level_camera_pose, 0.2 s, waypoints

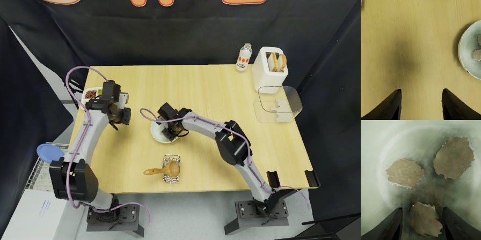R -46 973 526, -23 95 21, 66 -1 75, 38. L -244 797 511, 4 90 42, 100 0 -9, 38. Camera 1002, 0 85 53, 100 -1 0
R489743382477595521566499575038 L439699378504590542600500491038

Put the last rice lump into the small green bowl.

R488739384474594523567500574038
